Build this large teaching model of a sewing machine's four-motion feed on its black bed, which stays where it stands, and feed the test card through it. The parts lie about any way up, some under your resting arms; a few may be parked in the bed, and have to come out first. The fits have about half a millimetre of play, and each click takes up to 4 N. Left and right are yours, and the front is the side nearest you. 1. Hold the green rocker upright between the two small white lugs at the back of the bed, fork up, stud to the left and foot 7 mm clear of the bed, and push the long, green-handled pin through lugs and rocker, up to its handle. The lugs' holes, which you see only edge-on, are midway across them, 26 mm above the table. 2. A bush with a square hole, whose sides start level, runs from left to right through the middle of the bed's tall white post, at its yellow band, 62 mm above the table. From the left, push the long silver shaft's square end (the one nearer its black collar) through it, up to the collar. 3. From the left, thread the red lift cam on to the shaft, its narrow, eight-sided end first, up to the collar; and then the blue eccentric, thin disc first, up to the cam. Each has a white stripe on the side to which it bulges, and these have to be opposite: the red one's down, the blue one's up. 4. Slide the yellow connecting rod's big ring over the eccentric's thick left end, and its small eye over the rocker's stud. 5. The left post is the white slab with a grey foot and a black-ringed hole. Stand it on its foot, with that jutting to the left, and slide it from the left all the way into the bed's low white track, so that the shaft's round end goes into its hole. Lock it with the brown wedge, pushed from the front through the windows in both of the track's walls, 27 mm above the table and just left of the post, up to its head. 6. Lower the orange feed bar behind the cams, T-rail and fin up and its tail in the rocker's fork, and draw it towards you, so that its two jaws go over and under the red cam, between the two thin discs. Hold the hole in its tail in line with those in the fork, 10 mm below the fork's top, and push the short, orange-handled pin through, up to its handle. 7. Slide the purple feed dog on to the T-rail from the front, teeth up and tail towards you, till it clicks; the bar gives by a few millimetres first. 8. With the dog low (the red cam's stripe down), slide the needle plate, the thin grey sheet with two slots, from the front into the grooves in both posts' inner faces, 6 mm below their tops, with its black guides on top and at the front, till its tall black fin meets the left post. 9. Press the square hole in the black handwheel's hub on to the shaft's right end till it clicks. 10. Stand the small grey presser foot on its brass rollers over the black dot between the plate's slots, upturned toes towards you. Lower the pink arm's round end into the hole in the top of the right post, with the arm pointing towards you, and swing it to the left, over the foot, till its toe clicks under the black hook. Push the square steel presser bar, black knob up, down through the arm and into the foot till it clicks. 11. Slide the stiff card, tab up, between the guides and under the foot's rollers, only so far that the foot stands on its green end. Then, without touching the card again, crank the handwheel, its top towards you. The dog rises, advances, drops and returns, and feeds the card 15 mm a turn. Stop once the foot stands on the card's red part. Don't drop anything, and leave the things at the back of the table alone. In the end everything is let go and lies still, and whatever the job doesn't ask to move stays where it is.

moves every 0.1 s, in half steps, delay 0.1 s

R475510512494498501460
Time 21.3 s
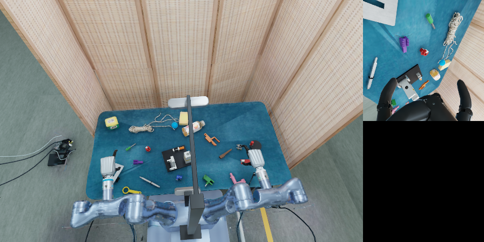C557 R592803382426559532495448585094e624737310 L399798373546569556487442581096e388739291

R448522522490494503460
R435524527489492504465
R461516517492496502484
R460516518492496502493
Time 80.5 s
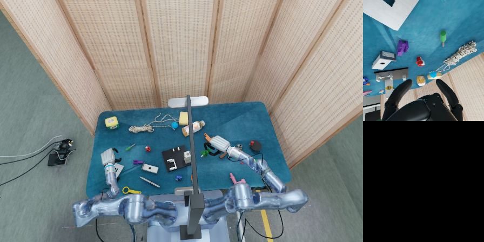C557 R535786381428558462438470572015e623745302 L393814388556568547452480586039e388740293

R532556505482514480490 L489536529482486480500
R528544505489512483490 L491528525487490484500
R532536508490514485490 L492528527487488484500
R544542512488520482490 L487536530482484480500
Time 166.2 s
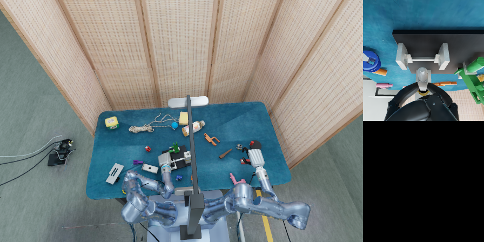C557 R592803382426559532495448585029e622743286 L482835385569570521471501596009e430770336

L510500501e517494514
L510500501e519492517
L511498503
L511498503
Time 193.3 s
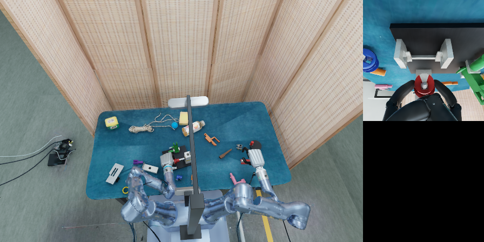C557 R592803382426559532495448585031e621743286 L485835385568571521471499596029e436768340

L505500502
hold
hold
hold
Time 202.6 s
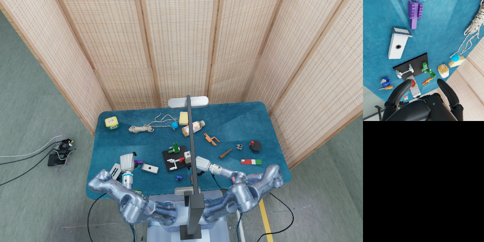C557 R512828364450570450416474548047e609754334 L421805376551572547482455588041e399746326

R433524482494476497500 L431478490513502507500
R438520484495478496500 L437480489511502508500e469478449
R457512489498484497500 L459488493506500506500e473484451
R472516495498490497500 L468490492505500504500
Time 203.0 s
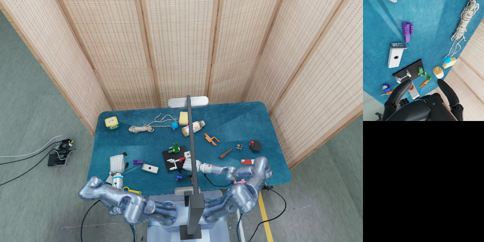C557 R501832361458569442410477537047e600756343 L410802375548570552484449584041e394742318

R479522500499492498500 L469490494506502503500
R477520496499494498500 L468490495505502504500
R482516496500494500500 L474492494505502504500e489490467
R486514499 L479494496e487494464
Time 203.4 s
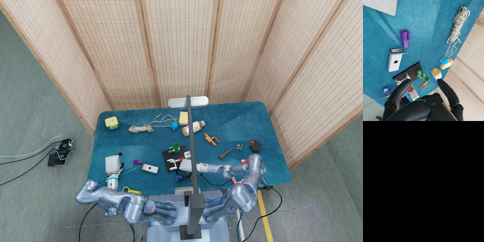C557 R496836361462569439408479533047e594757347 L404799374547570554487445582041e391740313

R490512499499496498500 L484496495503500501500
R489508497 L487494498
R490510499500496500500 L486496496503500501500
R492510498 L486494496
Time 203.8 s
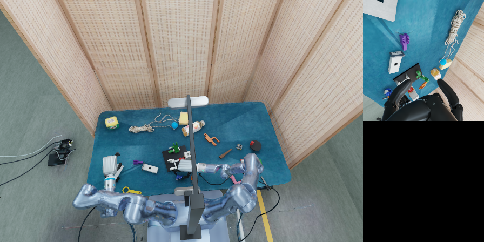C557 R494838361463569438407479531047e591758349 L401799374547569555487444582041e390739309

R492508498500496500500 L487494498504500503500e495498478
R495504498 L492496498e496498480
R497502499 L498500497
hold
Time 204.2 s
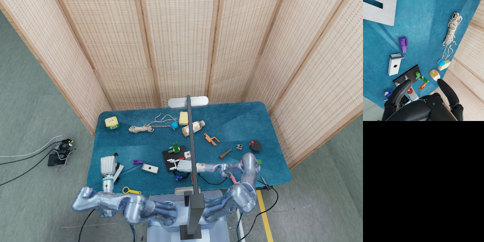C557 R493839361464569437407479530047e588758350 L399798373545569557488442580041e389739306

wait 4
Re481484520
Re460470536
Re449466540
R500498504e444470536
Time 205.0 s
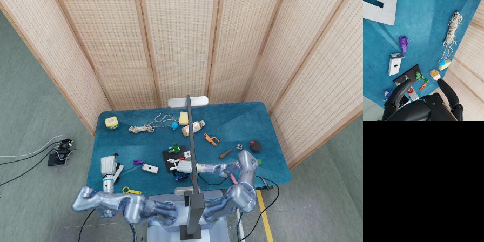C557 R493839360465569437407479529047e583755354 L399798373546569556488442581041e389739306

R500498504e439474529
Re436478524
Re433482519
hold
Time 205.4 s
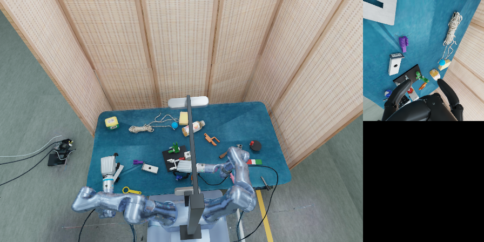C557 R493839361465569437407479529047e572750360 L399798373546569557488442580041e389739306

hold
hold
hold
R498506501
R499512503
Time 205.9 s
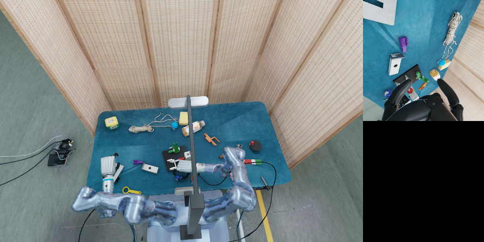C557 R493839361465569437407479529047e567750361 L399798373546569557488442580041e389739306

R500514504
R499514503
R499512503
R501512502
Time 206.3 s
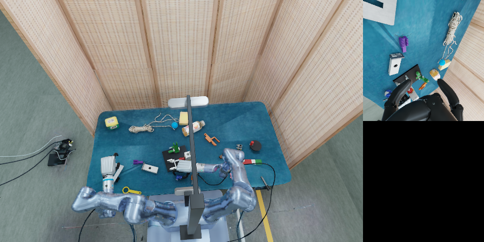C557 R493842362465569437407479530047e566752360 L399798373546569557488442580041e389739306

R499514503
R499514503
R499514503
R501510502
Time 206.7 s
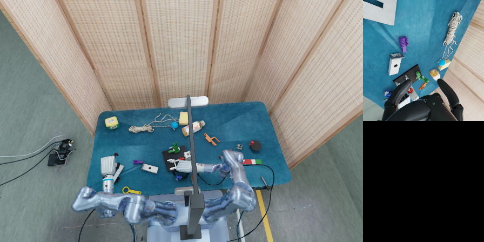C557 R492844363465569437407479530047e565755359 L399798373546569557488442580041e389739306

R500510500
R499512503
R499510503
R500506500
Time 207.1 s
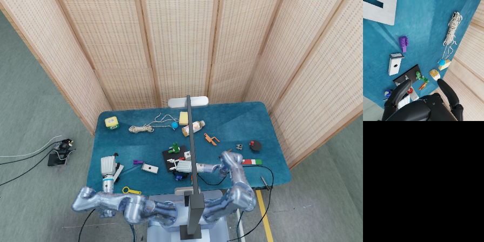C557 R492846364465569437407479530047e565757358 L399798373546569557488442580041e389739306

hold
hold
hold
hold
R503500501500500500460
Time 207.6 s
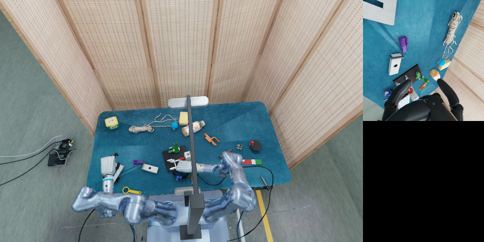C557 R492847363465569437407479530047e565757357 L399798373546569557488442580041e389739306

R502500499500500500460
R500500500500500500471
R500498500500500500471
R500498500500500500471
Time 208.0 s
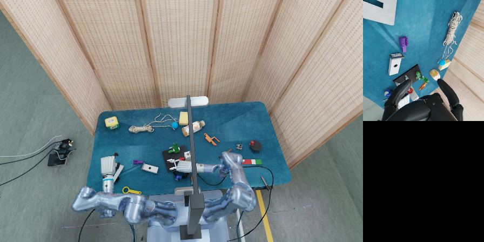C557 R492847363465569437407479530035e565757357 L399798373546569557488442580041e389739306

hold
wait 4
R499484503 L527490503505506502505
R499470503 L554478507511512503505
R500462504 L571474509513516502500
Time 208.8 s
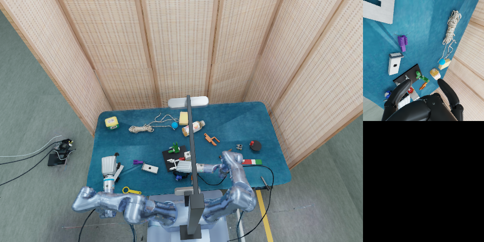C557 R492845363465569437407479529035e565755359 L402797373546568557491440579042e389740306

R502452503 L571474509513516502500
R502442503 L571472509513516502500e500514488
R502438508 L570472507513516502500e499514482
R509436511501504502490 L567474506513516502500
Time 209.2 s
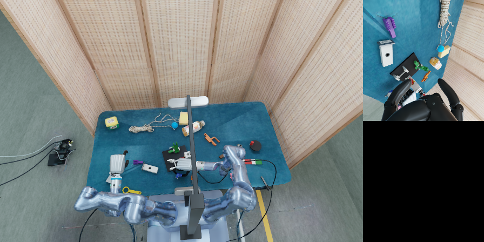C557 R493834363465569437407479529035e567745362 L416791375550564558501433574043e390743307

R516432516500504504490 L568476508513516502500
R520430519500504504490 L569472510514514501500
R513458511 L542482506509508500500e501512490
R515460510502504503490 L544482505509510500500e499510487
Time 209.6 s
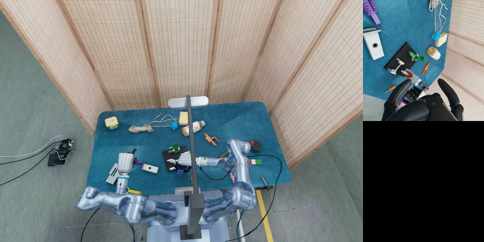C557 R495822366462568438408477532035e571733364 L429786376555560558509427567043e391745308

R523446512500506504490 L553480505509512504500
R528434521501506506490 L570474507513516502500
R517460514 L544484505507510501500
R518462513500504504490 L544484505507510501500
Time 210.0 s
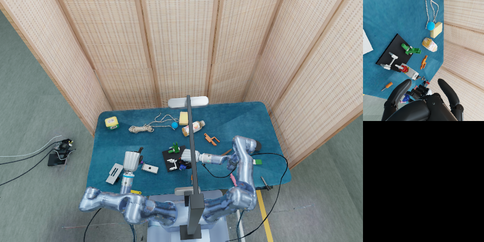C557 R500810369457567440410474535035e576724363 L440782377559557558516422560043e392748309

R527448515500506504490 L557478507511512503500
R533438523501506506490 L571472509514516504500e510514513
R519462514 L544484505508510502500e504508503
R521462513502504503490 L543484504507510501500
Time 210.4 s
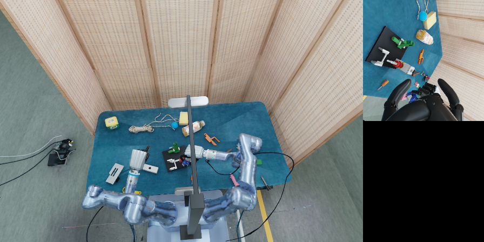C557 R504801372453565441412471538035e579717362 L449778378561554557522419554043e394750311

R528450517500506504490 L556480506511512503500
R534438524501508506490 L570474507514516504500
R521464513 L544484505507510501500
R521464513500504504490 L544484505507510501500
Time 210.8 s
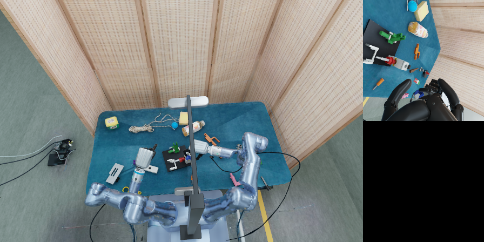C557 R509792375448564443415468541035e583710359 L459774379565552556528416546043e396752315

R529450516499506507490 L557478507511514503500
R536438524502508508490 L570474507512516505500
R521464513 L544484505508510502500
R522464515500504504490 L545484503507510501500
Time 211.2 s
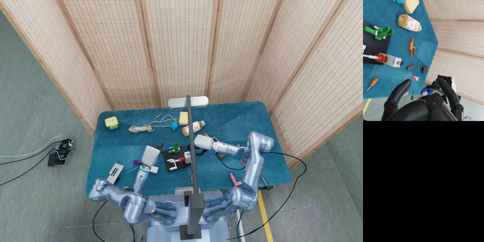C557 R514781379443562446418464545035e586704355 L470769380568549554533413537043e399752321

R530452517498506505490 L556478506511512503500
R538440527503508505490 L570472507514516504500
R522464515 L544484505508510502500
R523464517502504503490 L544484505506510503500
